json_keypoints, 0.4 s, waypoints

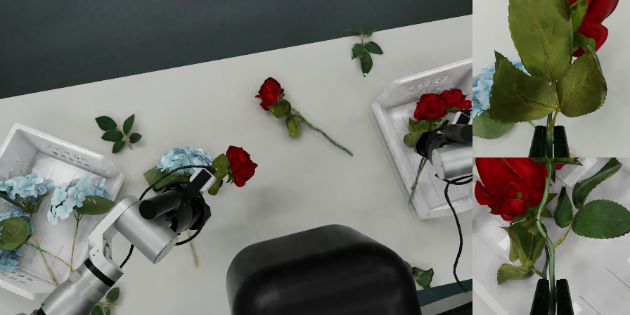R 353 -527 64, 33 -20 -92, -69 -72 -9, 5. L 349 87 147, 29 -40 -87, -82 -57 -1, 5. Camera 138 42 1158, 28 -7 -96, -24 -97 0
{"right": {"points": [313.8, -503.1, 175.2, 361.9, -517.7, 65.5, 344.4, -535.9, 63.2]}, "left": {"points": [314.2, 135.5, 250.8, 338.4, 79.9, 146.5, 358.9, 94.3, 146.7]}}

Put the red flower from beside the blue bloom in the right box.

{"right": {"points": [313.3, -500.4, 169.5, 366.1, -509.5, 60.1, 337.3, -539.3, 56.6]}, "left": {"points": [314.9, 136.7, 251.2, 340.6, 81.9, 147.1, 357.0, 93.3, 147.1]}}
